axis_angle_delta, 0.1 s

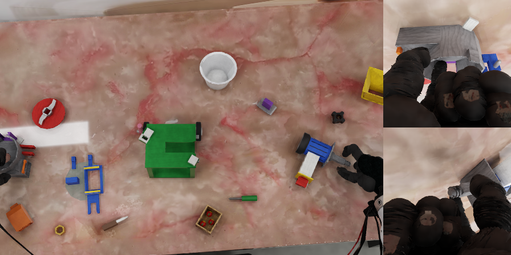R 378 -445 35, 43 74 -52, -86 51 1, 30, tips 10 -125 199, 7 -169 198, 8 -122 129, 21 -120 123, 32 -118 111. L 436 427 56, 19 -46 -87, 93 36 0, 20, tips -4 126 187, -7 162 189, -1 122 126, 9 123 120, 18 125 100. Camera 79 -20 1214, 34 -3 -94, -9 -100 0

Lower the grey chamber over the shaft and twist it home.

right position: 0.5 0.4 -0.7; rotation: 0.06 -0.77 -0.63 0.6; gripper: 2.0; thumb: 0.2 -0.2 -0.1; index: 0.1 0.2 -0.1
left position: 0.3 -0.3 -0.9; rotation: -0.17 -0.13 0.98 0.4; gripper: 1.0; thumb: 0.2 0.2 -0.1; index: 0.1 -0.2 -0.1
